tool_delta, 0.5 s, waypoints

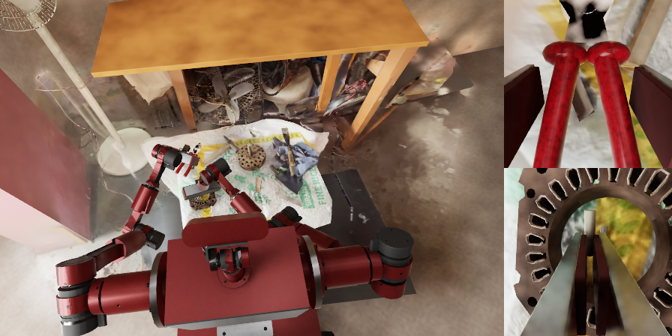R -273 1212 581, -27 94 20, 91 18 38, 3. L -328 1173 763, 21 86 46, 91 -1 -42, 51. Camera 1256, -2 86 51, 100 3 0

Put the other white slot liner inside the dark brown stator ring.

R501500518500500501497 L499500500500500500459
